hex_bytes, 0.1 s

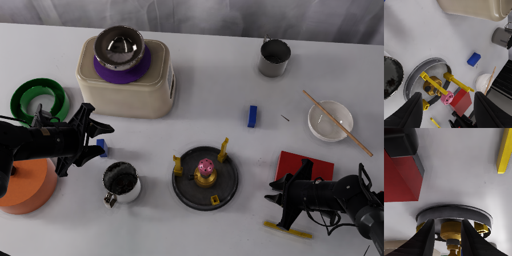R 189 901 270, -50 82 29, -42 6 -90, 25. L -190 773 347, 60 71 37, 44 -68 59, 48. Camera 981, 0 90 44, 100 0 0

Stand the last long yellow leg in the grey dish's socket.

8668387CC7DB81A7D7BE6800800800800800800852
